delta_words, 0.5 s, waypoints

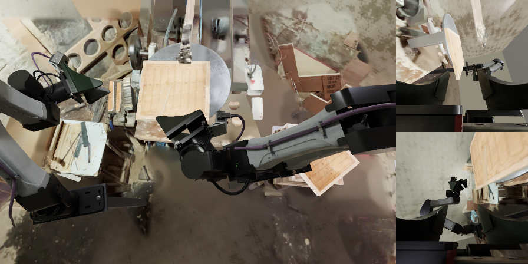R -81 576 193, -55 25 80, 21 96 -16, 82. L -304 640 346, 88 3 47, 12 -98 -17, 75. Camera 702, 0 96 29, 100 0 0

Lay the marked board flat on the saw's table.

R near 1 tipaway 0 open 1 L left 8 down 3 near 7 tipnear 12 ccw 4 tipright 4 close 1
